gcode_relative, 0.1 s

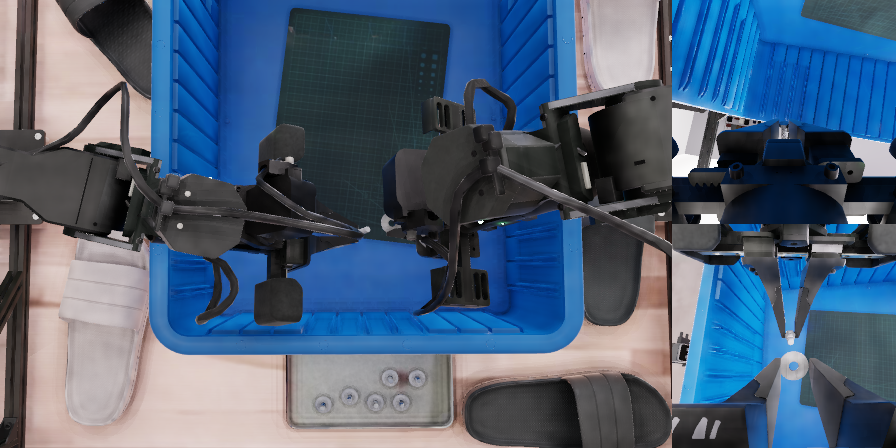R -77 -53 259, -15 59 -79, 98 2 -17, 20. L -86 -3 212, -9 -87 -48, 98 0 -17, 9. Camera -118 -7 861, 6 2 -100, 0 -100 -2

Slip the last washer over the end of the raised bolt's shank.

T1 G91 G1 X-0.8 Y2.8 Z-2.9 A2.2 B-0.2 C-0.2 S0.0
T2 G91 G1 X0.0 Y0.0 Z0.0 A0.0 B0.0 C0.0 S0.0
